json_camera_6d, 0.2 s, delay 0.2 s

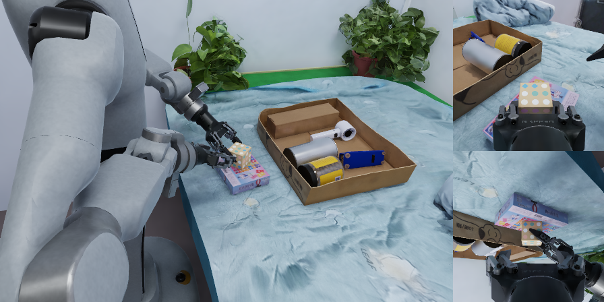R -13 7 905, 46 -3 89, -84 -33 43, 85. L 40 12 1012, 69 72 -1, -53 50 -68, 56. Camera 679, 1 -80 -60
{"right": {"position": [-0.013, 0.007, 0.905], "rotation": [-0.279, 0.944, 0.177, -0.841, -0.330, 0.429], "gripper": 0.085}, "left": {"position": [0.040, 0.012, 1.012], "rotation": [0.490, -0.475, -0.731, -0.531, 0.501, -0.683], "gripper": 0.056}}

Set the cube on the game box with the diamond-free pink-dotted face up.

{"right": {"position": [-0.012, 0.008, 0.905], "rotation": [-0.280, 0.943, 0.178, -0.841, -0.331, 0.429], "gripper": 0.086}, "left": {"position": [0.039, -0.012, 0.994], "rotation": [0.365, -0.355, -0.861, -0.641, 0.574, -0.509], "gripper": 0.034}}
